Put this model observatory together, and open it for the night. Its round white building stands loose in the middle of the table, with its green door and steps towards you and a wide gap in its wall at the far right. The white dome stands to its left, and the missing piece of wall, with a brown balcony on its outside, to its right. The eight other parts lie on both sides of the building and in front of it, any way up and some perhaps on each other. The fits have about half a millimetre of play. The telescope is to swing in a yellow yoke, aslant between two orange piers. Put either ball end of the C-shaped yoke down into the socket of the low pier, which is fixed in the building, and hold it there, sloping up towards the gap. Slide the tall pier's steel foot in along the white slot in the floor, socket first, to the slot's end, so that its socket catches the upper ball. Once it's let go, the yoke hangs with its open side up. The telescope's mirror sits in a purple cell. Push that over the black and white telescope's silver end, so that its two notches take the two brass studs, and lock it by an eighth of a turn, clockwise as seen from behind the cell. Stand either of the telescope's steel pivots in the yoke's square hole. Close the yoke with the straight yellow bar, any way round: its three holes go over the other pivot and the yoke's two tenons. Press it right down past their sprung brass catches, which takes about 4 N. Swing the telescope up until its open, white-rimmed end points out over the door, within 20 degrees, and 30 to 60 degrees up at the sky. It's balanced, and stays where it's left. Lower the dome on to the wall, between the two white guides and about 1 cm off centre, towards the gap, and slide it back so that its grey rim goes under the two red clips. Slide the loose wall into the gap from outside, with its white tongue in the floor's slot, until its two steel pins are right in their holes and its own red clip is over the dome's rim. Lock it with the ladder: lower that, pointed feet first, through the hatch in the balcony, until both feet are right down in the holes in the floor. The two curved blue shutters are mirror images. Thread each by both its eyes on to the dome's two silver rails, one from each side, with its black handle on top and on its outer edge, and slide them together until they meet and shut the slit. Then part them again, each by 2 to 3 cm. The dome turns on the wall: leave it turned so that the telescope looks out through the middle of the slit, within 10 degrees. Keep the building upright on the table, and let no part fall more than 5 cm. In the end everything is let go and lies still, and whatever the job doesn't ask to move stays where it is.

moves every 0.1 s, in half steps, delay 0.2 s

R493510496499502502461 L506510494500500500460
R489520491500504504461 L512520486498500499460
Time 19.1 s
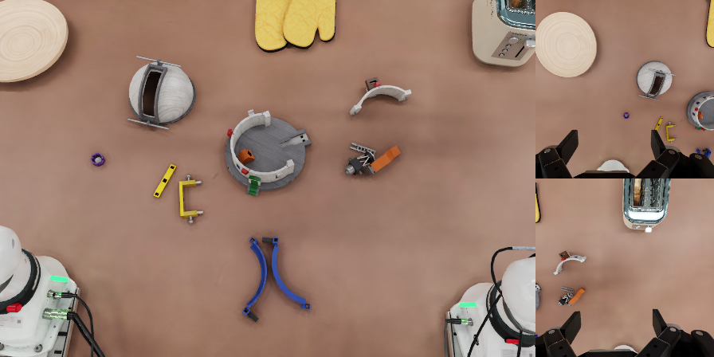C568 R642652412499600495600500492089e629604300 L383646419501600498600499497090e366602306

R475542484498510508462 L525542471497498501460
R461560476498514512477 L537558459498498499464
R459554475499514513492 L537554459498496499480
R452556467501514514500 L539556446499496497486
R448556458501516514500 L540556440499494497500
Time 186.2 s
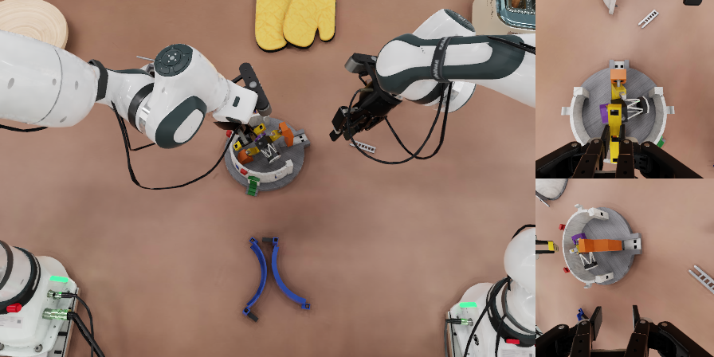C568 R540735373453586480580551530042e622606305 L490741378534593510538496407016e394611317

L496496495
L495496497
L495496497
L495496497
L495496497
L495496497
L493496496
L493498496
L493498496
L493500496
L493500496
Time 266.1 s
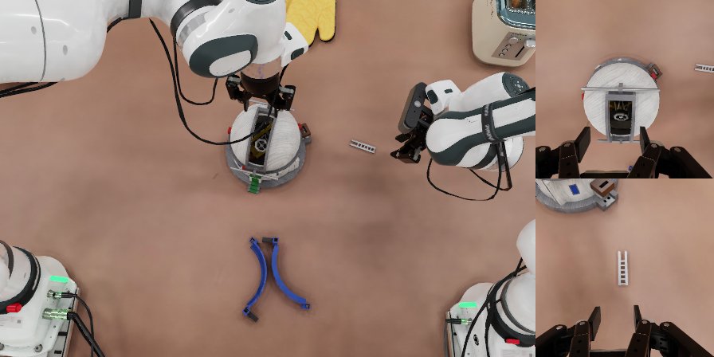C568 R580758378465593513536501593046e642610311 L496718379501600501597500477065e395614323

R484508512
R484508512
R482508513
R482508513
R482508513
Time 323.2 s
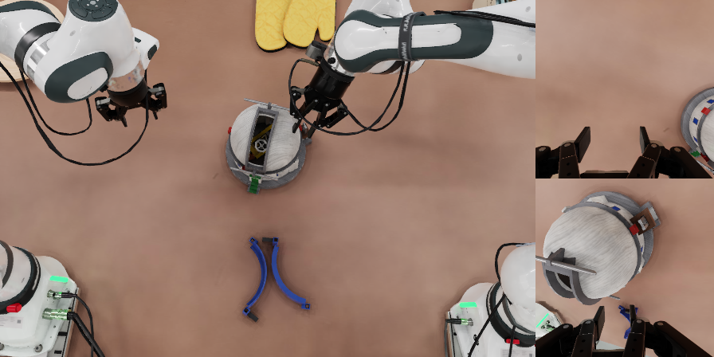C568 R517728370464585461593533486035e618615322 L428721375494600503595505530065e361601293

R489476432522450480500 L506492497498498487500
R488478439520450481500 L506492497500498488500
R487480440518450480500 L501492498500498491500
R484484441516450479500 L499494497499498493500
R480488441513450480500 L499496497
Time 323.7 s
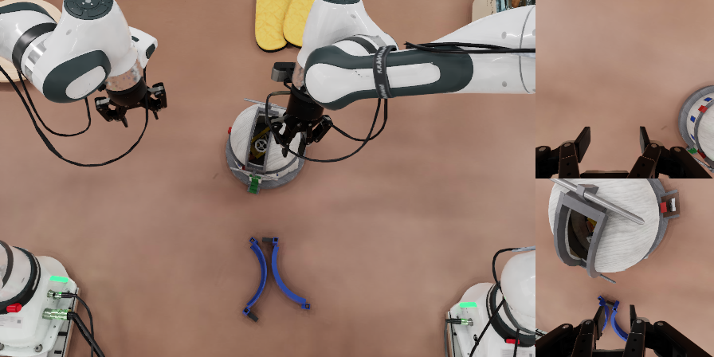C568 R512727357486593466595523521035e612614319 L429721375497600502595502530065e361601293

R475494443509450480500
R472500443504450480500
R468508446502450480500
R468514450499450481500 L502502501
R468518450497450480500 L502502501
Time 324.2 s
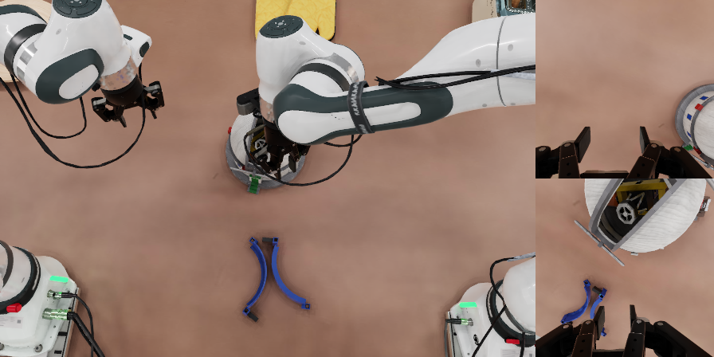C568 R508727345508596474584508553035e605615318 L428720375500600502595500531065e359601291

R469520453495450479500 L504502502
R469520453495450477500 L504502502
R468524455495452477500
R469526458493452476500
R469530460491452475500
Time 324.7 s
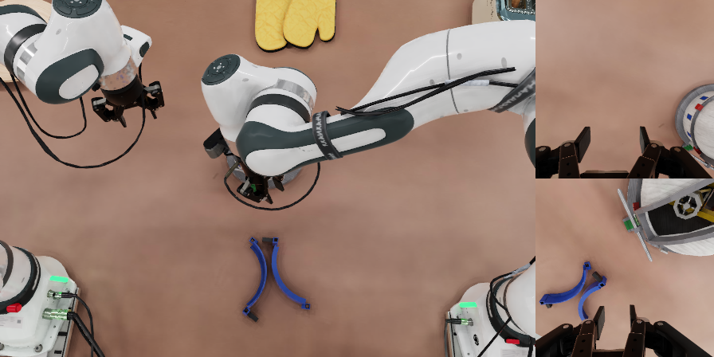C568 R503732335525594479565500576035e595623323 L428720375500600502595500531065e359601291

R470532463489452474500
R472532468488456475500
R475528475489462478500e417574484
R480522482490470481500
R488506493493480487500
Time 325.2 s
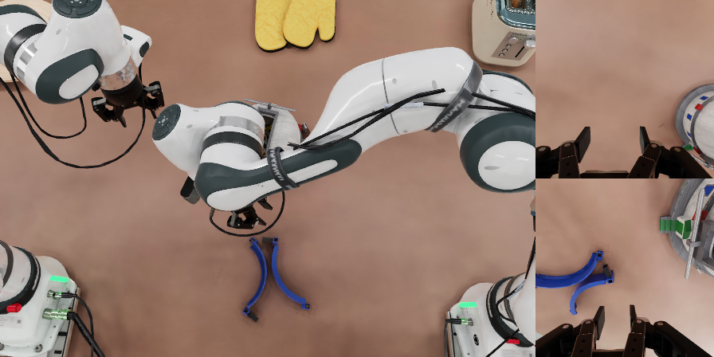C568 R499740326545588486537496593035e579636325 L428720375500600502595500531065e359601291

R489498499495484488500
R493492501496486491500
R495490502497486489500 L504498502
R494492499497486489500
R495494497498488492500
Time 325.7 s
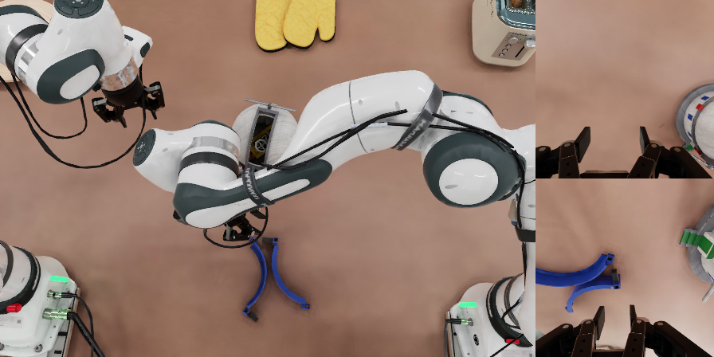C568 R496746322554583489521499598035e569646322 L429720375499600502595500531065e359601292

R493496496498488492500
R495496497498488492500
R497490501499490493500
R496484503501494494500
R497480505
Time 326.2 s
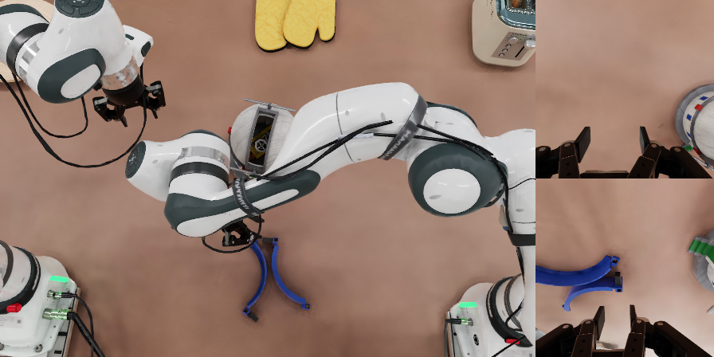C568 R495749321558581491514501599035e565651321 L429720375499600502595500530065e359601292

R499476506
R501476507
R502478505
R500482504
R499486502
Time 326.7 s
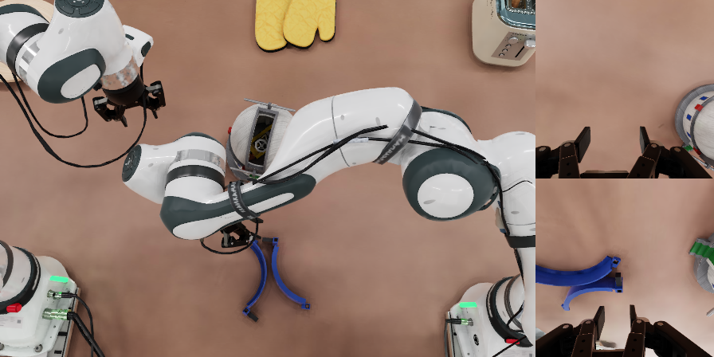C568 R495749321560580492513501599035e563653320 L429720375499600502595500530065e359601292

R500492500
R502496501
hold
hold
hold
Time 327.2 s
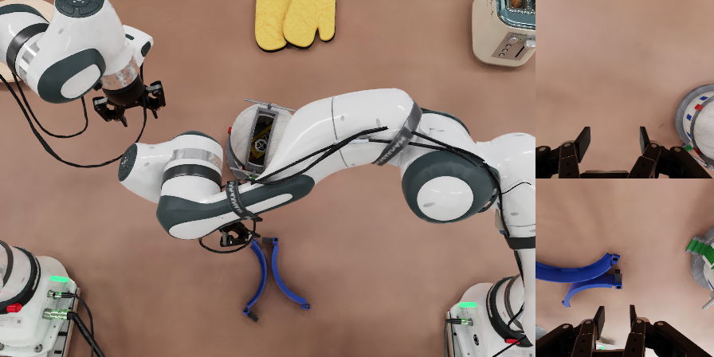C568 R495747321561579493512500599035e563653319 L429720375499600502595500530065e359601292

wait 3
R503508499
R505516498
R509536496
R511556492
R513572489
R514578487
R511564488
R513554489
R512544491
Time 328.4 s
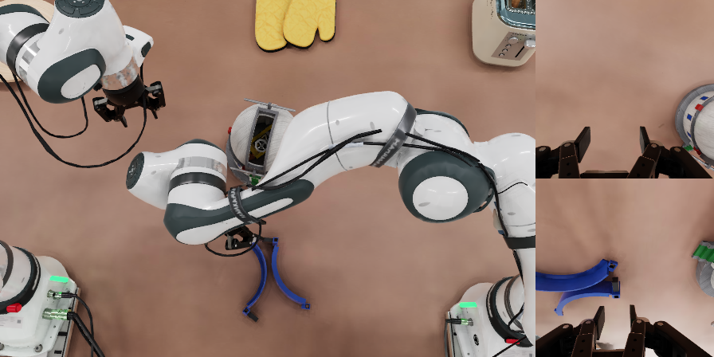C568 R497755321562579494511500599035e563654320 L429720375499600502595500531065e359601292

R514536492
R514534492
R514530492
R515530490
R512524491
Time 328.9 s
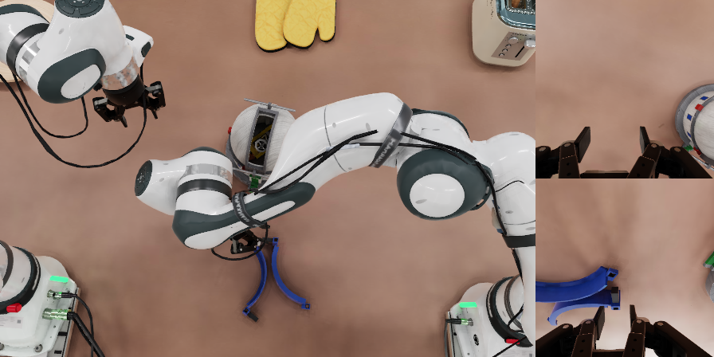C568 R499761321562578494510500600035e563656321 L429720375499600502595500531065e359601292

R510524490
R510522490
R509520491
R509518491
R507514492
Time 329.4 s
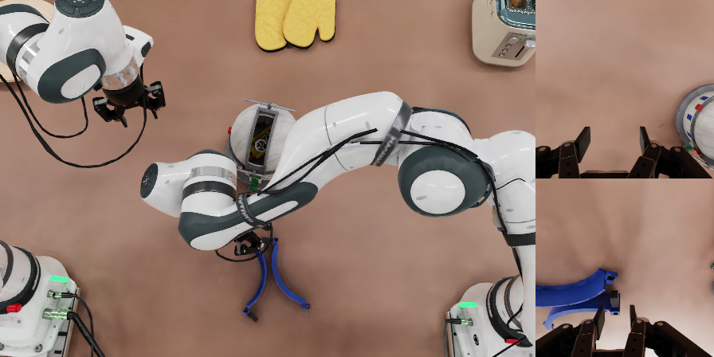C568 R501763320562578493510501600035e564656322 L429720375499600502595500531065e359601292

R505512491
R502510492
R502510492
R502510492
R504506493
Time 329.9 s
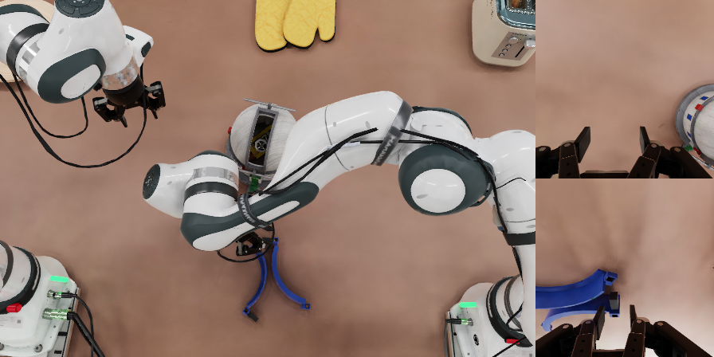C568 R502765320562578493510501599035e564656323 L429720375499600502595500531065e359601292

R503502495
R502496496
R501494498
R500494500
R499496502
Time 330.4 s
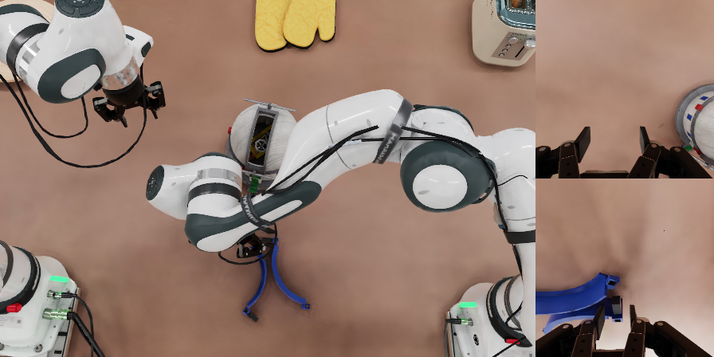C568 R502766319561579492512500599035e565655324 L429720375499600502595500531065e359601292

hold
hold
hold
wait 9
R500500500498500499464
R500500500498500499464
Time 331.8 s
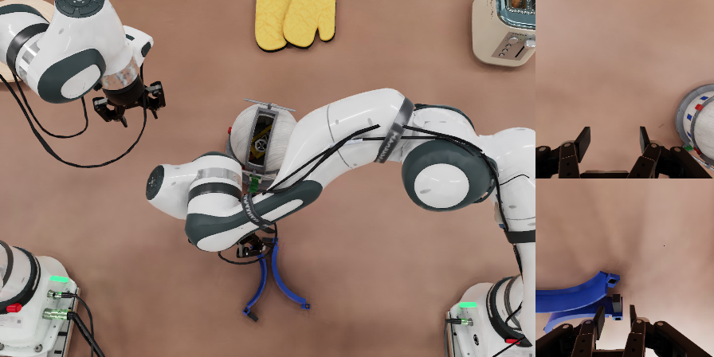C568 R502766319560579493512500599035e565655324 L429720375499600502595500531065e359601292

R500500500498500499465
R498498499498500499480
R498498499498500499487
R498498499498500499487
R498498499498500499487
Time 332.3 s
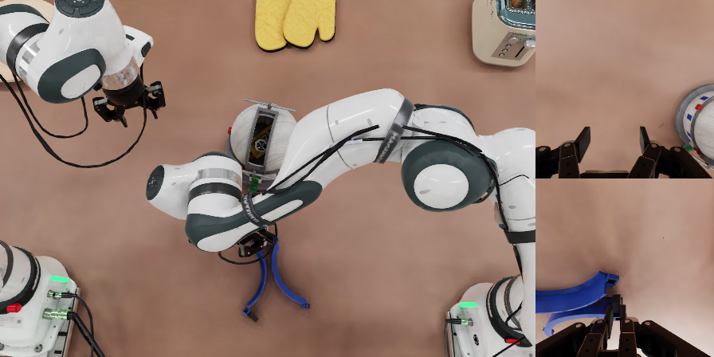C568 R502766319561579493512500599013e565655324 L429720375499600502595500531065e359601292

hold
hold
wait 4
R500494496
R500492496
R500472496
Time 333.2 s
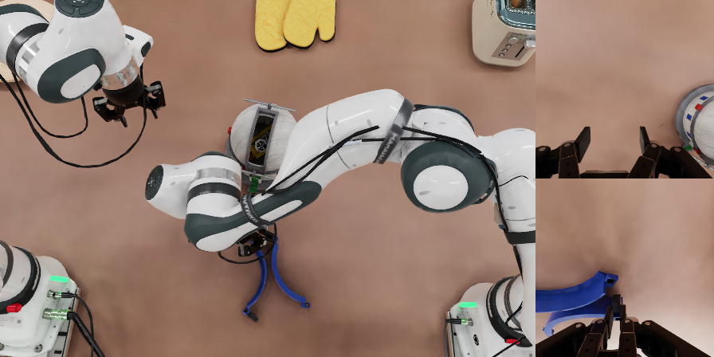C568 R502765320561579493512500599013e565655323 L429720375499600502595500531065e359601292

R500454496
R500434496
R500420496
R501426494
R505436496
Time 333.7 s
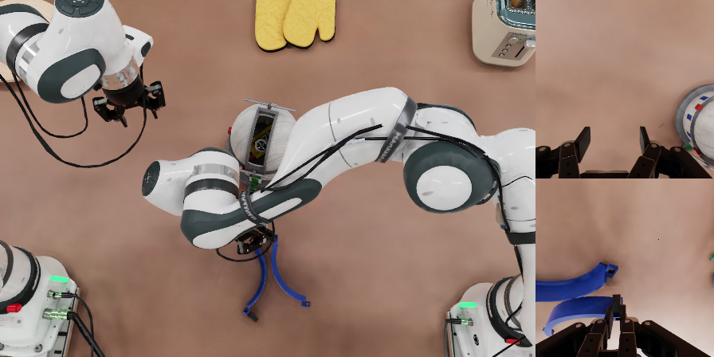C568 R502760320561579493512500599013e565653323 L429720375499600502595500531065e359601292

R506462497
R508482498
R509496496
R509502496
R509502496
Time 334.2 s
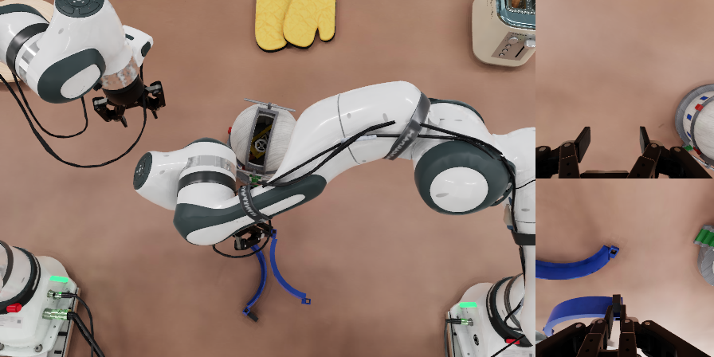C568 R501750320561579494511499599013e567648321 L429720375499600502595500531065e359601292

R507502495
R507502495
R505502496
R502504496
R499504497
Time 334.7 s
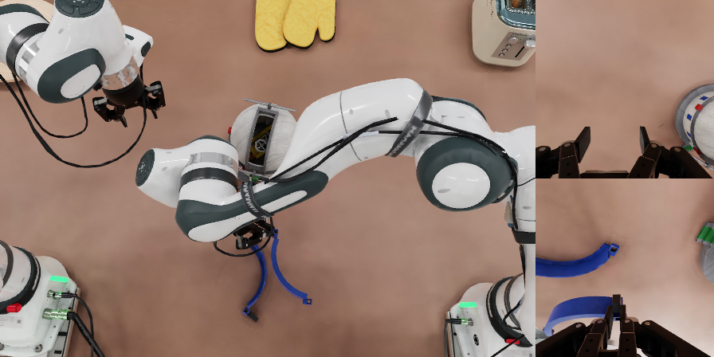C568 R502750320561579492512501599013e567648322 L429720375499600502595500531065e359601292

R496502498
R496502500
R496502500
R496502500
hold
hold
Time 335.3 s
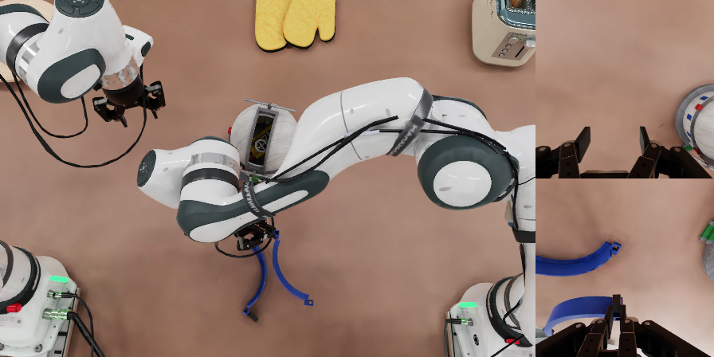C568 R502750319561579492512501599013e568648322 L429720375499600502595500531065e359601292

hold
hold
hold
R503498506503500504490
R507496513504500509490
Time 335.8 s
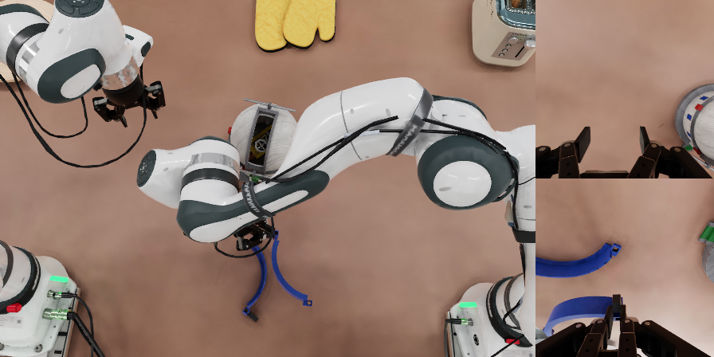C568 R502751319561579492512501599013e568648322 L429720375499600502595500531065e359601292

R516488529505500519490
R527478547511500526490
R542466564514500537490
R553460577517500544490
R562458582520498547490
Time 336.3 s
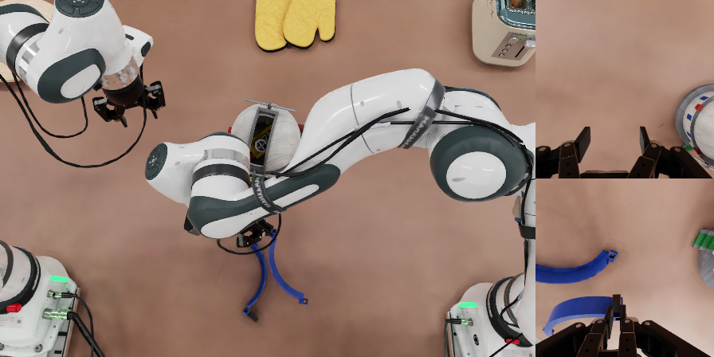C568 R501751322552585491514501599013e574642324 L429720375499600502595500531065e359601292

R570458584522496547490
R571460583522496547490
R568460579522494547490
R563458576521496546490
R560456574520496547490
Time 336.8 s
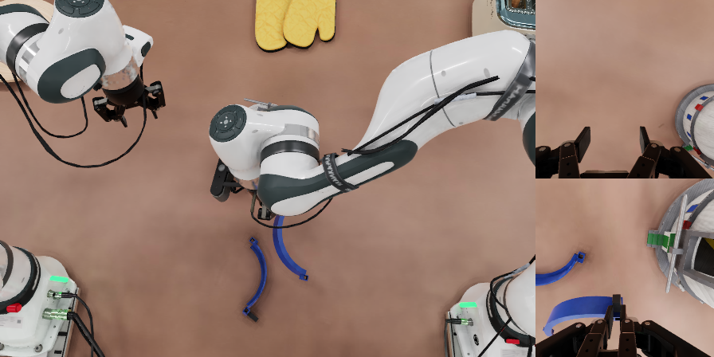C568 R507746336522598498519498598013e596623323 L429720375499600502595500531065e359601292

R556452577520498547490
R554452580522498547490
R552452579522498542490
R542464564524498527490
R533468560524498522490
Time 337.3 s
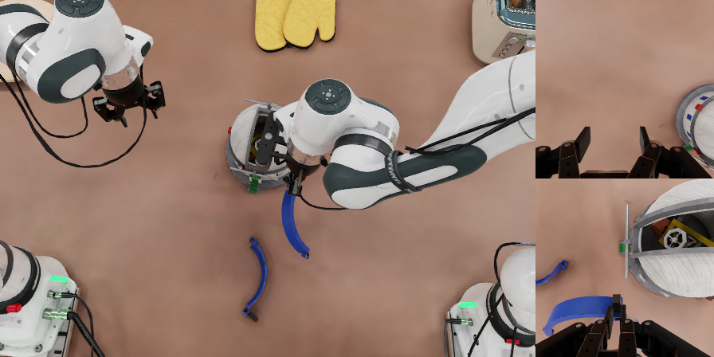C568 R515740348487599502522501597013e612609308 L429720375499600502595500531065e359601292

R519470549523496517490
R511462554521496523490
R504460550519494520490
R502454554518494526490
R492458539515494522490
